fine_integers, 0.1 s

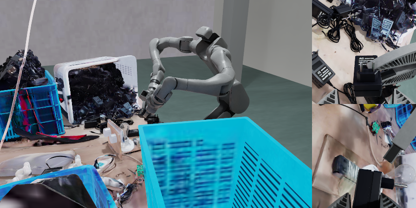R 448 34 154, 51 69 -51, 61 13 78, 36. L 459 122 194, -4 -80 -59, -69 -41 59, 67. Camera 976 1688 843, -32 -88 -34, -94 34 0
44810,3405,15427,13310,22821,14962,3562,45878,12227,19439,20633,-8544,3828,6702

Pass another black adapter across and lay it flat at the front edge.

44832,3403,15453,13300,22822,14959,0,45871,12193,19606,20620,-8496,3872,7088
